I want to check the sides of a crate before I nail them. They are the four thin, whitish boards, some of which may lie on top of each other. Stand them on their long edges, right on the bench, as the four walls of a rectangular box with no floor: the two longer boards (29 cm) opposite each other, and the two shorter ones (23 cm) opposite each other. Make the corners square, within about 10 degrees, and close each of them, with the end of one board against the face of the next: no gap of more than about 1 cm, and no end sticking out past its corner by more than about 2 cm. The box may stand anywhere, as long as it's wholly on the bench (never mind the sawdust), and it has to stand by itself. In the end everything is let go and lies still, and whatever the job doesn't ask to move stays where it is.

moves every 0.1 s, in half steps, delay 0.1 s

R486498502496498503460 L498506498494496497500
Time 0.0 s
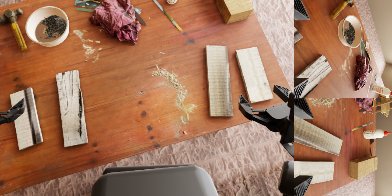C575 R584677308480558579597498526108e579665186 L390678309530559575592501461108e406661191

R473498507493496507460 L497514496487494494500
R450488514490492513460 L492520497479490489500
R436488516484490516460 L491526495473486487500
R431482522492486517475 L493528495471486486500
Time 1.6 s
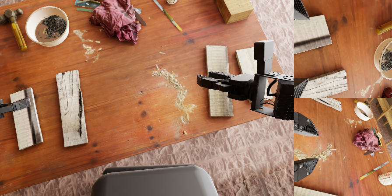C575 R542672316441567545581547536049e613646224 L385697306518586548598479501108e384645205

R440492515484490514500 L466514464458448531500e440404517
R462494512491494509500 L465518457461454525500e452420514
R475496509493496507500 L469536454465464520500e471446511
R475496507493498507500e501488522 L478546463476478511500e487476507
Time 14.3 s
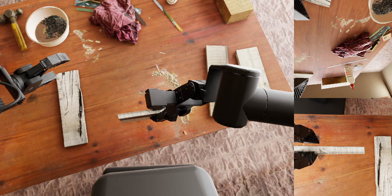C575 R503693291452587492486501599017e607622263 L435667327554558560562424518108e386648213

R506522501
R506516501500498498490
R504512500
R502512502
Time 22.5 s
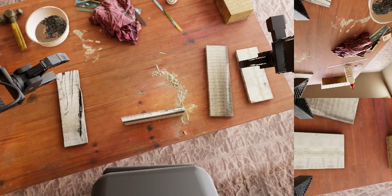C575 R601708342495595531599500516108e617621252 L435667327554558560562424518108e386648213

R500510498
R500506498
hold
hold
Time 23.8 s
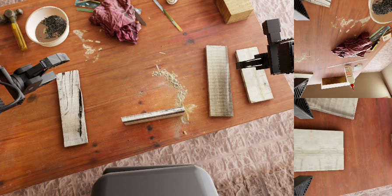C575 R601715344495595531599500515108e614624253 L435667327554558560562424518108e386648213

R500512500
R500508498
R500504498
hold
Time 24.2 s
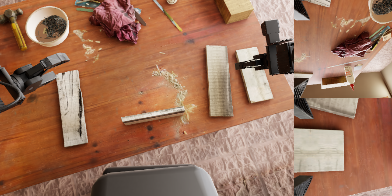C575 R601717344495595531599500515108e614624254 L435667327554558561562424518108e386648213

hold
R500502500500500500460 L500500500500500500460
R500502500500500500460 L500498500500500500460
R500502500500500500464 L500498502500500500460
R500502500500500500479 L500500502500500500460
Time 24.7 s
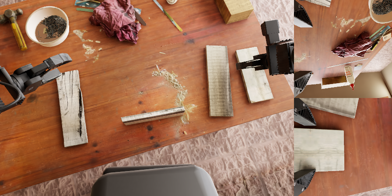C575 R601717344495595531599500515088e614624254 L435667327554558560562424518080e386648213

R498502498500500500481 L500500500500500500476
R498502498500500500481 L500498500500500500486
R500482498500500500481 L520498498502504500495
R500460498 L541498495502508500500
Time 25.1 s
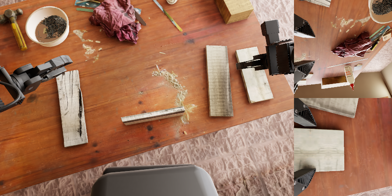C575 R601717344495595531599500515087e614624254 L436667327554558560562424517050e386648214

R496438503502502504490 L563496492502512500500
R489426507503504506490 L571494492504512500500
R489430507503504504490 L569494492504512500500
R473442503505506511490 L567494492502512500500
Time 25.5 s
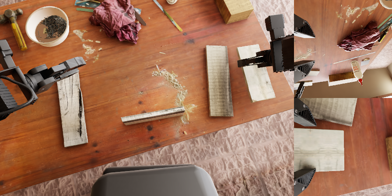C575 R599707343493595530599503514087e616621253 L448666325558558557564424511049e387650216

R456448499506508517490 L571492492504514500500
R458458495506510517490 L567492492504512500500
R458464495506510517490 L569492492502512500500e507504525
R455470493506510519490 L574494491504514500500e509504529
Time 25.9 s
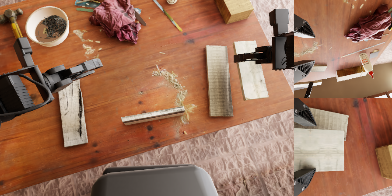C575 R589698342484593534599514508087e618620249 L461665324563557553565424504049e389652221

R457474491504510517490 L567494492504514502500
R457474491504510517490 L569492492504512500500
R451470492506512519490 L573490493504512500500
R455472491504510517490 L570492490502512500500
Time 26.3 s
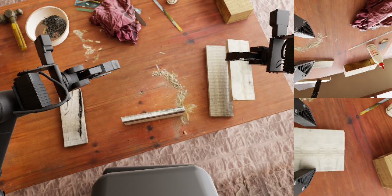C575 R579693340474589538596528501087e621620245 L475664322566557549566425497049e392653227

R455474489504510517490e509508475 L567492492504514500500
R451472492506510519490e509508473 L571492492504514500500
R451476490504510517490 L567494492502512500500
R453474488504510517490 L570492490502512500500
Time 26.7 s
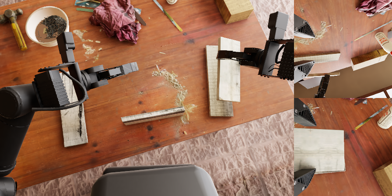C575 R568688339466584543591540495087e623621240 L489663320570556544566426489049e398656234

R449470490506510519490 L571492492504512500500
R455474491504508517490 L567492492504512500500
R451474488504508519490 L567494492502514500500
R447470490506510519490 L572494490504514500500
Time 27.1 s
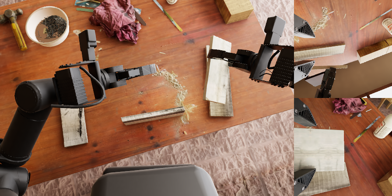C575 R558683337458577548584552490087e624621236 L502662319573556539565426482049e404658241

R451474488504510517490 L567494492504512500500
R449474488504510519490 L568494490502514500500
R449472490506510519490 L569494492502514500500
R451474488504508517490 L565494492504512500500
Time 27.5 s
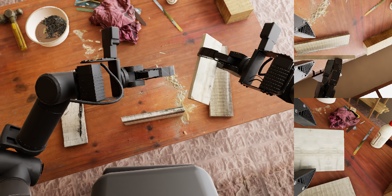C575 R547678335452569554575564485087e625621232 L516661317577555533564427475049e412659248

R473484493503504508490e497514492 L539496495502506502500
R474484495503504508490e497516492 L522506505501506506500
R468482496503506512490 L518514514503506510500
R465482492503504512490 L518514514503506510500
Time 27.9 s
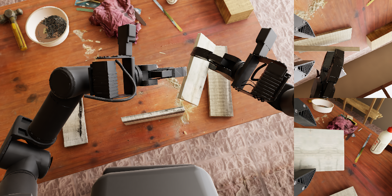C575 R541675334449564558569570483087e625623230 L523662317576557530564430470049e418659253

R474484495503502508490 L513508510503506508500
R482486498501502506490 L511510507501504506500
R488488501 L511510507
R488488501502502504490 L511510505502502504500
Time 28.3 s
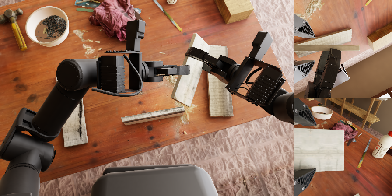C575 R536673333447561559565574482087e625625230 L526664319574561528567433468049e420657258

R490490501 L510508503
R490490499504500502490 L510506501
R492490501504502502490 L508508503500502502500e499490512
R492490499 L510506503e498488514
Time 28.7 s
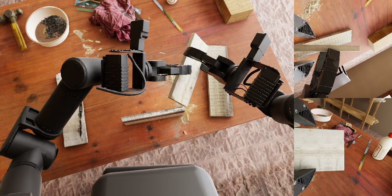C575 R534672332447559560563575481087e624626230 L528666320573562528568435467049e422656259

R492490499502500502490 L505506505502502504500
R496492502 L504504502
R498492504
R500492504
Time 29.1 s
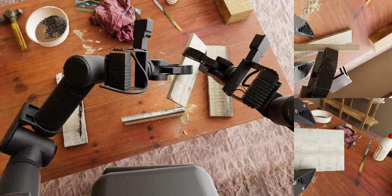C575 R533672332446559561562576481087e624626229 L528667321572563528569436466049e421655261

R500494504
R500494504
R500494502
R500496502
hold
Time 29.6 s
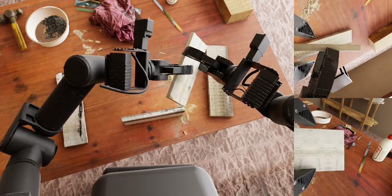C575 R533671332446558561562576482087e624626230 L529667321572563527569436465049e422655261

hold
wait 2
L498502500500500500460
L498502500500500500460
L498502500498500498460
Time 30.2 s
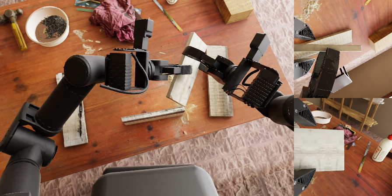C575 R533671332446558561562576482087e624626230 L529667321572563528569436465031e422655261

L498502500498500498479
L500498498500500498487
L500498498500500500487
L500498498500500500487
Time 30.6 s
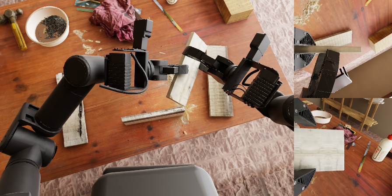C575 R533671332446558561562576482087e624626230 L528668321572563528569436466014e421655261

hold
hold
R500500500500500500521
R500500500500500500521
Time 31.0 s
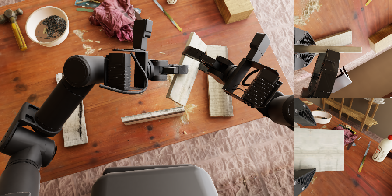C575 R533671332446558561562576482088e624626230 L528668321572564528569436466014e421655261

R502500500500500500519
R502500498500500500509
R521496494 L493504509504506502490
R541490491 L484510516505512507490
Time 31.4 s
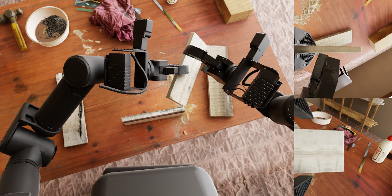C575 R533671332446558561562577482108e625624229 L528667321573563527569436465014e421654261

R562486489498500496500 L472514529509516511490
R570488486497500494500 L470514533513520512490
R568490488499500494500 L470514533513518512490
R561510493496494481500 L465516536512520514490
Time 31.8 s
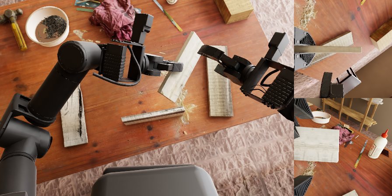C575 R544667330446558561562576482108e629612226 L524671325572566522567443452014e420648267

R561532497489490471500 L463518540514526516490
R545534511492490469500 L456518545516526518490
R530534520493490471500 L459516543516526516490
R518534520493488473500 L463516542516528516490e480428534
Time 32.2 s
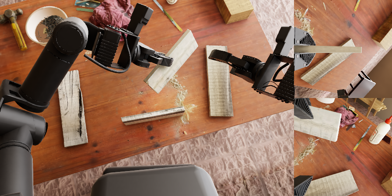C575 R555674330456573553578560482108e629611227 L516675332568572516561456434014e419639274

R518534520493488473500 L459518543518528518490e474420533
R518534518493490473500 L452520547520526520490
R518538516491490471500 L455520543518526518490
R518540516491488471500 L457520541516528518490
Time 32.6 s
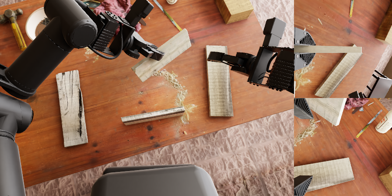C575 R560682332469584545590541486108e624623235 L509679340562577511550471418014e416626279

R516538518491488471500 L455522543516528518490
R520538517491488471500 L455522543518526518490
R518540516491488471500 L452522545518526518490
R520548515491490471500 L455526543516526518490
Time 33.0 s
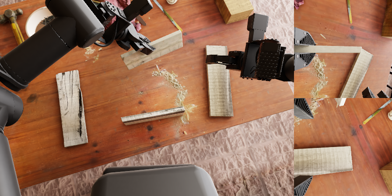C575 R565691335486592537598519492108e617628245 L501684348555583508533487407014e416617282

R515552512491490475500 L459530541516524516490
R509536507494492483500 L475520525509516511490
R503530504497496492500 L484524514503506506490
R504532502 L495526511504504502490
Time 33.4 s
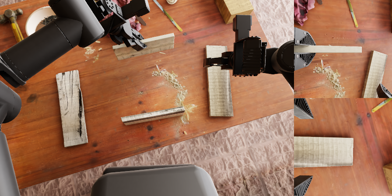C575 R568700337498595532600503497108e611631252 L495689354548587507520497402014e418615283

R500534498 L493530507
R502530496e490520499 L494526503502502502490
R502524496498500498500e490518499 L495520505
R500520496 L497516506
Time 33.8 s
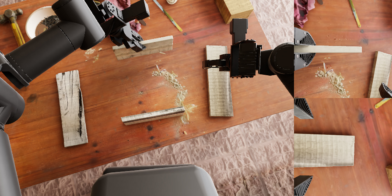C575 R568705338499595532600502498108e610633253 L494694355547588507518499402014e419616283

R502516498 L496514503
R502516498 L496512503502502502490
R500514498 L495510505
R500514496498500498500 L498510504
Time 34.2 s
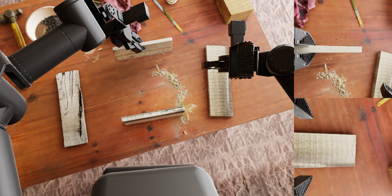C575 R568707338499595532600501498108e609635253 L493697355547588507517499401014e419618283

R500514496 L498510504
R500512498 L498506504
R502506498 L498502504
R502504498
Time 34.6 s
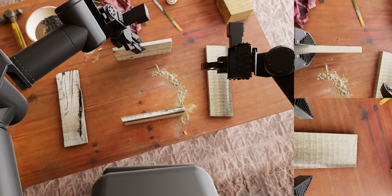C575 R568709338500595531600500498108e608635253 L493699355547588507517499401014e420618283

hold
R502504498
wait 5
R500504500
R500508502
R498506502
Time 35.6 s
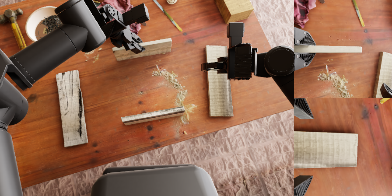C575 R569710338500595531600500498108e608636253 L493699355547588507517499401014e420618283

R498506502 L500502500
R500508502
R500510502
R498512502 L500502500
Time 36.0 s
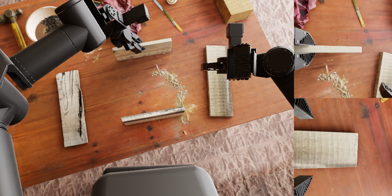C575 R569712338500595531600500498108e608636253 L493699355547588508517500401014e420618283

R498508502 L500502500
R498506502 L498502500
R498508502
R498510502
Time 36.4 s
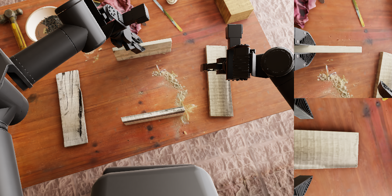C575 R569713338500595531600500498108e607637253 L493699355547588508517500401014e420618283

R498510502 L498502502
R498506502
R498506502
R500508502 L500502498502502500490
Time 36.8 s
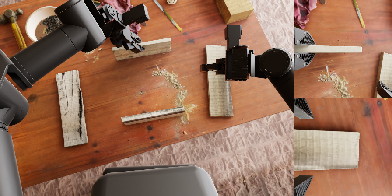C575 R569715339500595531600500498108e607637253 L493699356547588508517500401014e420618283

R500510502
R498512502
R498508502
L498504502
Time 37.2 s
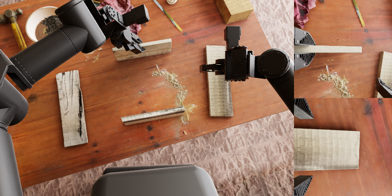C575 R569717339500595531600500498108e606638254 L493700355547588508516500401014e420619283

L498508502
L498510500
L500508500
L502508500
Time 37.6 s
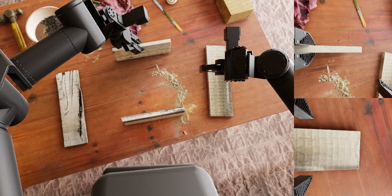C575 R569717339500595531600500498108e606638254 L492701356547588508516500401014e420619283

L502508500
L502510498
L500500500
hold
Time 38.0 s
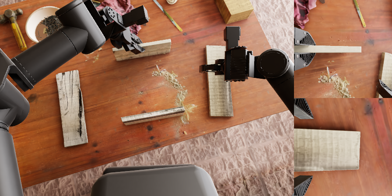C575 R569717339500595531600500498108e606638254 L493701356547588508516501401014e420619283

hold
hold
R500500500500500500460 L500500500500500500535
R500500500500500500460 L500500500500500500535
R500500500500500500464 L500500500500500500530
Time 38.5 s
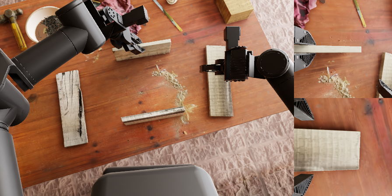C575 R569717339500595531600500498097e606638254 L492701356547588508516501401026e420619283

R500502500500500500479 L502500500500500500513
R500502500500500500485
R500502500500500500485 L500498500
R500488500500500500485 L500478500
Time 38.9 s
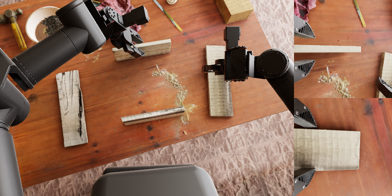C575 R569717339500595531600500498083e606638254 L493701356547588508516501401047e420619283

R500474500 L500456500
R500454502 L502418500500498498500
R503438504 L504394498500496496500
R496434503503500506490 L514402486497484490500
